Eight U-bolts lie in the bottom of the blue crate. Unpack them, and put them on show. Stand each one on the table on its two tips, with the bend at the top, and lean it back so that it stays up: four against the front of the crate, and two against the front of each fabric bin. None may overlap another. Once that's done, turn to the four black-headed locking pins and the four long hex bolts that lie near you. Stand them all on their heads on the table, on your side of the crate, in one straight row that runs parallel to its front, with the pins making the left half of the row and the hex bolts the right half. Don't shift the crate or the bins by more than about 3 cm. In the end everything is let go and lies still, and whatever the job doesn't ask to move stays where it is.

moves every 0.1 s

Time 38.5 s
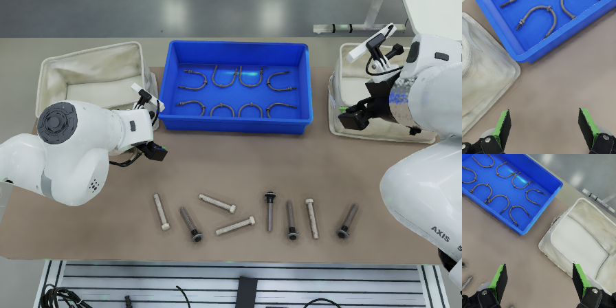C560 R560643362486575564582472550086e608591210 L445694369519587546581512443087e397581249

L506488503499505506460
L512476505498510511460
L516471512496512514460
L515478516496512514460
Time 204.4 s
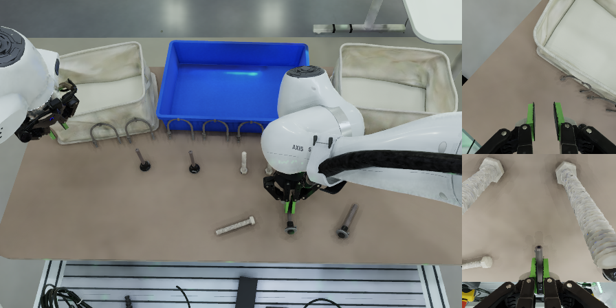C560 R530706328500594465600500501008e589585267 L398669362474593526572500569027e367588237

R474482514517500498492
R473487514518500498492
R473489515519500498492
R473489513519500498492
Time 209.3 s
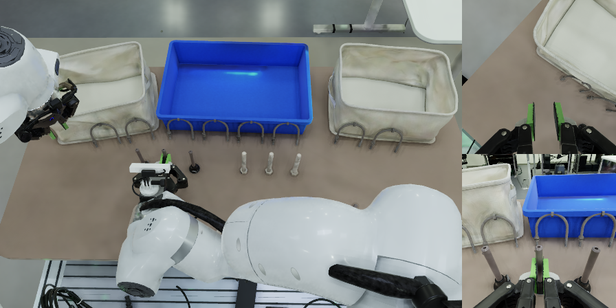C560 R455699361502530596600500498008e546608270 L398669362475593526572500569027e367588237

R499505500
R500506500
R500508500
R500508500499500500519
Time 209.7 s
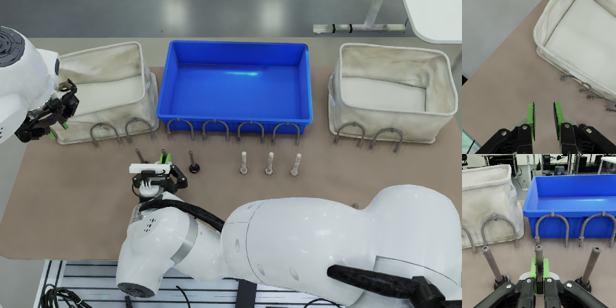C560 R455699361502529596600500498008e546608270 L398669362475593526572500569027e367588237

R500500500500500500519
R500500500500500500518
R500497500500500500509
hold
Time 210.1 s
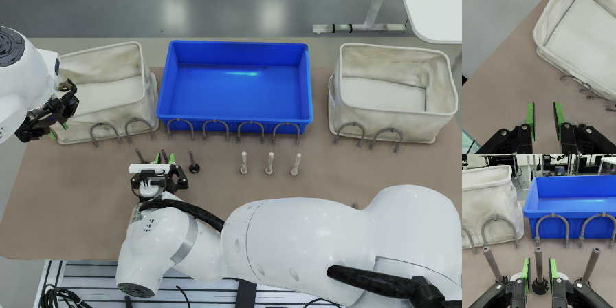C560 R455699361502528596600500498026e546608269 L398669362475593526572500569027e367588237

hold
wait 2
R501498487499502501500
R502496474498503502500
R508495467494508503500
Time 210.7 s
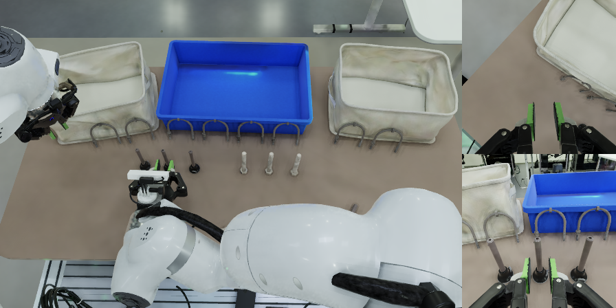C560 R455699354505531595600502494026e546607268 L398669362475593526572500569027e367588237

R514497472490513505500
R516499479489516505500
R516500478490516505500
R518503477491517504500
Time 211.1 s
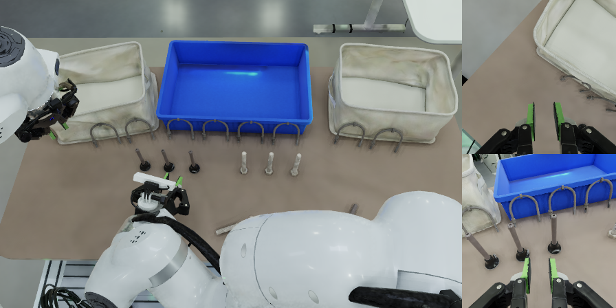C560 R462698344522546586596507471026e548604266 L398669362475593526572500569027e367588237

R518501478492517504500
R519502480493518504500
R519503479493518504500
R519504480493518503500
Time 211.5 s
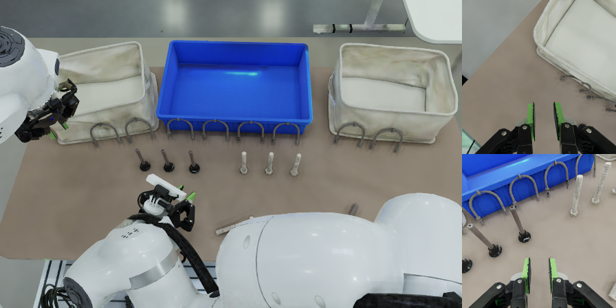C560 R470699336540556572584508447026e548604265 L398669362475593526572500569027e367588237

R518504481494518503500
R519504481495518503500
R519504480495518502500
R519504480495519501500
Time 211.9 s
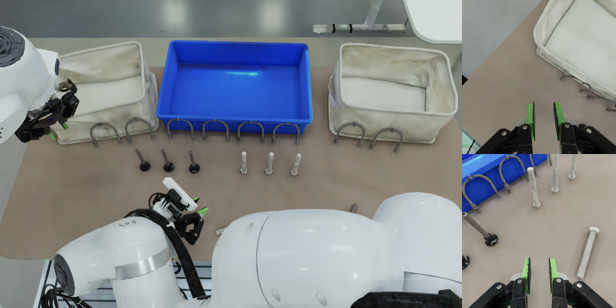C560 R479701328555563555567507426026e548605266 L398669362475593526572500569027e367588237

R519505481495519501500
R510504490497511500500
R510503492498510500500
R512503489498512499500
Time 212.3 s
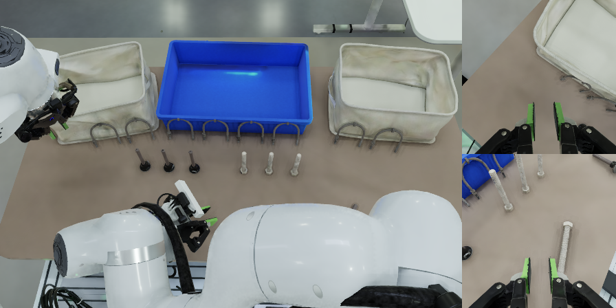C560 R485702322564565541551503414026e547606267 L398669362475593526572500569027e367588237

R513503489498512499500
R505502495499506500500
R505502495499505499500
R507502495499506499500
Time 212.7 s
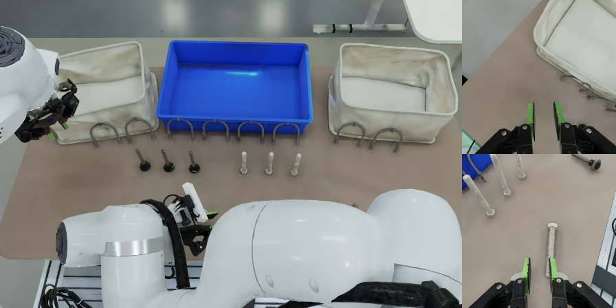C560 R488703320569565532542501409026e546607268 L398669362475593526572500569027e367588237

R507502496499506499500
R506502497499505499500
R506501496500506499500
R505502496500506499500e496502495
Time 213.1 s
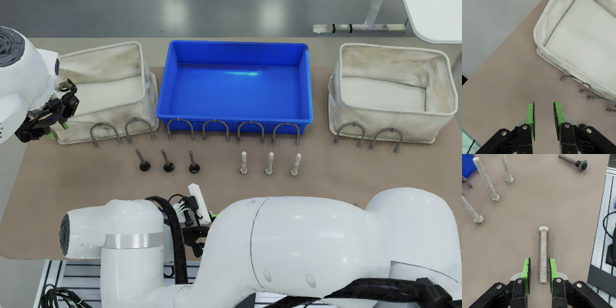C560 R491703318572564526534500406026e546608268 L398669362475593526572500569027e367588237

R505502497499505499500e496501494
R502501498
hold
hold
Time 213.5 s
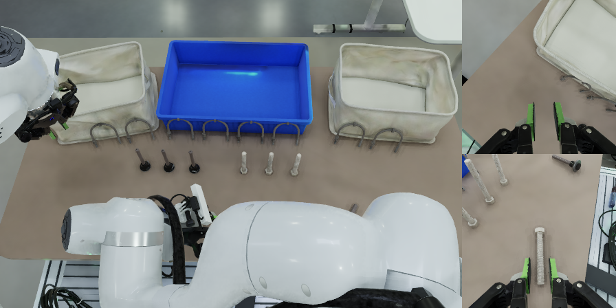C560 R492704318573564523531500405026e545608267 L398669362475593526572500569027e367588237

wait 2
R502506500
R504510500
R504512501
R503508501
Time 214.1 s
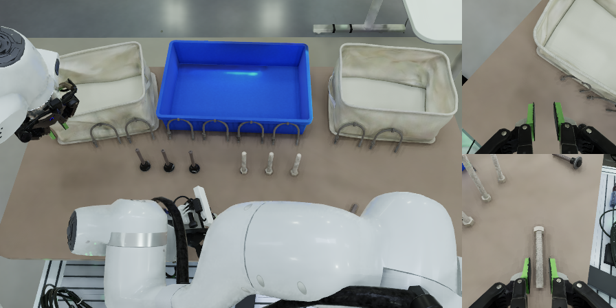C560 R493707318573564523531499405026e544609267 L398669362475593526572500569027e367588237

R502506501
R502507501
R503508501e499499493
R502505501e498499491
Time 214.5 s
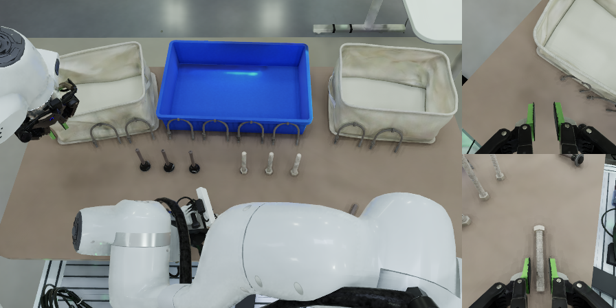C560 R494709318573564523530499405026e544609267 L398669362475593526572500569027e367588237

R500503499
R500503499
R501504501500500501473
R501503501500500501473
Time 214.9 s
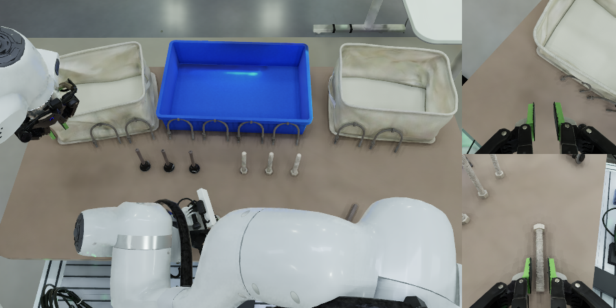C560 R494711318573564523531499405023e543609266 L398669362475593526572500569027e367588237

R500501499500500500476
R500499499500500500486
R500499499500500500490
R500500500500500500490
R500500500500500500490
hold
R501491500
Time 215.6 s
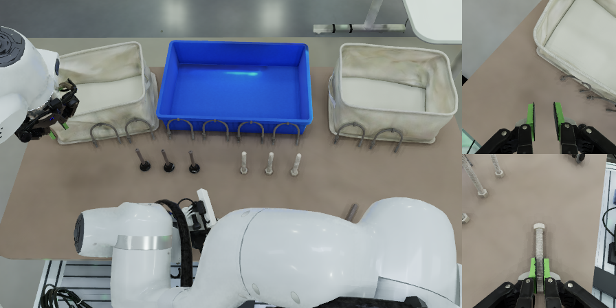C560 R494711318573564523531499405010e544609266 L398669362475593526572500569027e367588237

R501482500
R508478506497501507490
R516482512494503514490
R525488517493505518490
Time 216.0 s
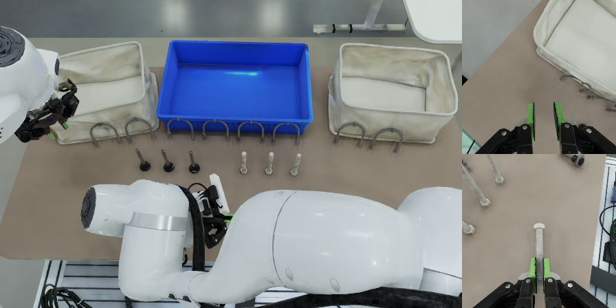C560 R498703322565574517527498404010e554600266 L398669362475593526572500569027e367588237

R526490516493505518490
R522493512493504517490
R523493513493504517490
R525493514494504518490
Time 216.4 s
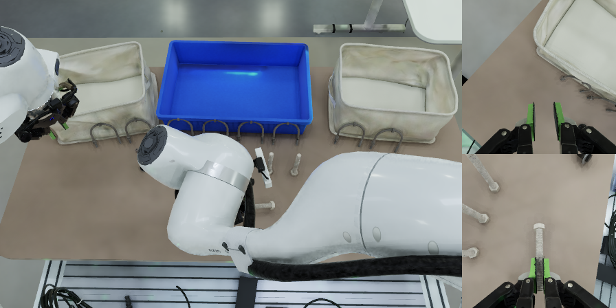C560 R508698328545589505521494402010e572590265 L398669362475593526572500569027e367588237

R525493514495504518490
R525494513495504518490
R524494514495504518490
R524495514496504518490
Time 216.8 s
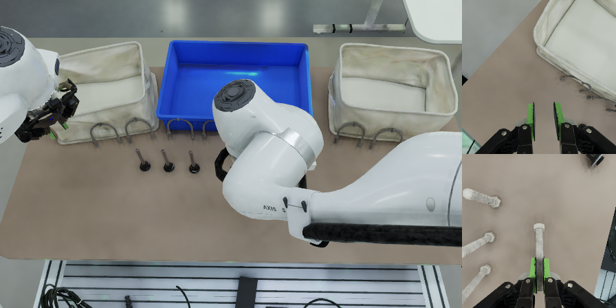C560 R518695334520598495516492402010e588584261 L398669362475593526572500569027e367588237

R525495514497504519490
R525495513498504519490
R526495514498504519490
R524496513499504518490
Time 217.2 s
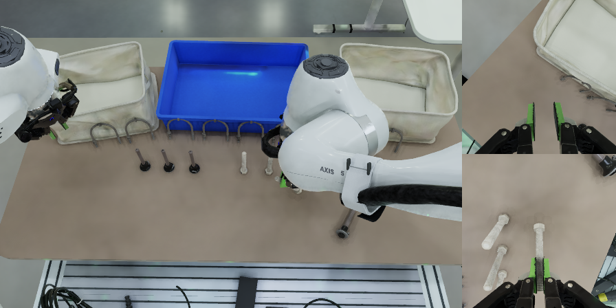C560 R529693341493599491511492401009e601582256 L398669362475593526572500569027e367588237

R524497514500504519490
R524499514501504519490
R525499513501504519490
R524499513501504519490
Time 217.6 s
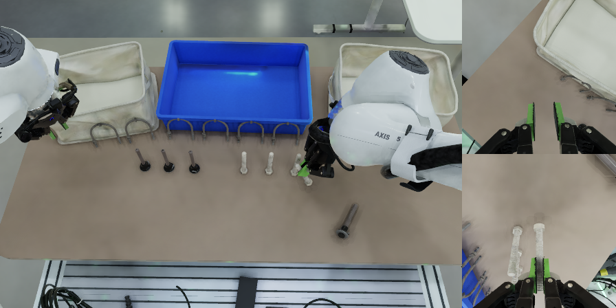C560 R538692346469595493507494400009e609582253 L398669362475593526572500569027e367588237

R523500513502504519490
R514501508502502511490
R511502507502502509490
R509501508501502510490
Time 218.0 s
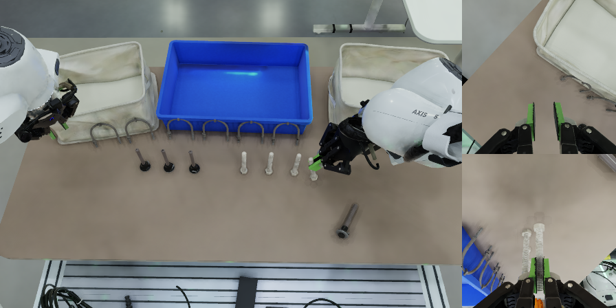C560 R546692350449586496503497400009e615583252 L398669362475593526572500569027e367588237

R517503509502503512490
R510502504501501507490
R503501503501501505490
R504502504501501505490
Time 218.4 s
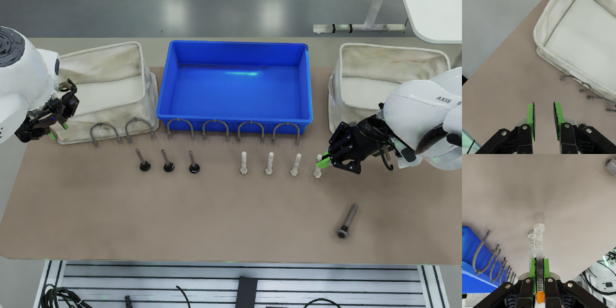C560 R550693352440580499500498400009e617583252 L398669362475593526572500569027e367588237

R509503506501501506490
R507503503501501505490
R505502504501501505490
R505503504501501505490
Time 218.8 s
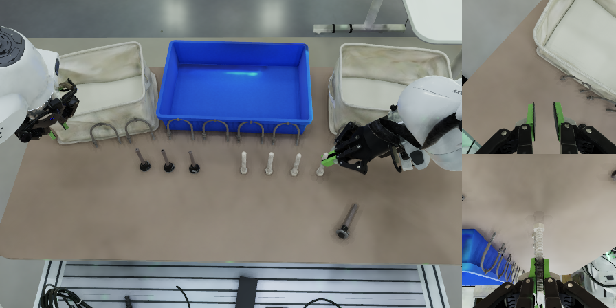C560 R553694353435576500499499400009e618583253 L398669362475593526572500569027e367588237

R506503504500501505490
R503502503
R501501502
hold
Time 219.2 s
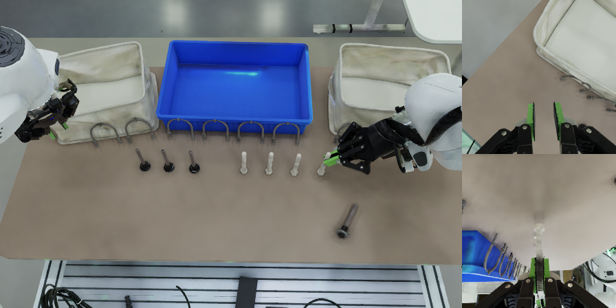C560 R554695354431573501498499400009e618584255 L398669362475593526572500569027e367588237

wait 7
R500502500
R500504501
R501506501
R501506501
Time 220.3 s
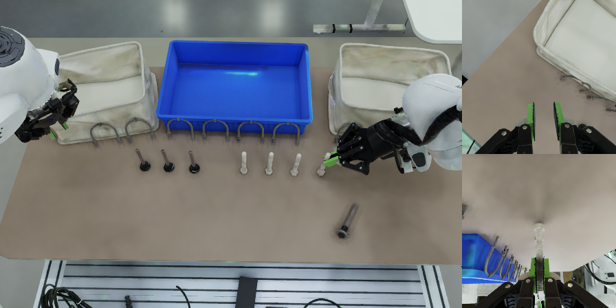C560 R554696355432573501498499400009e616583256 L398669362475593526572500569027e367588237

R500505500
R500504500
R500504500
R500504500
